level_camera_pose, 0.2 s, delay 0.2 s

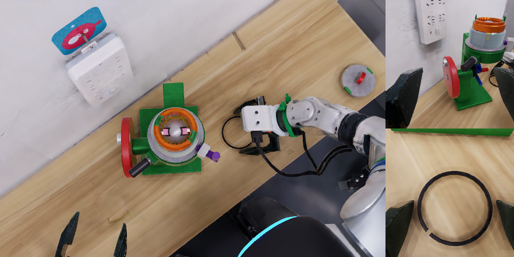R 103 1039 216, -71 69 -8, -11 0 99, 79. L -146 806 15, 25 5 97, 97 0 -26, 70. Camera 1050, 0 98 21, 100 0 0
R526760304429569492489500599079 L464701254525505597597500474070

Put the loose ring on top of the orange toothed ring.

R526760304429570491489501599059 L464701254525505597597500475070
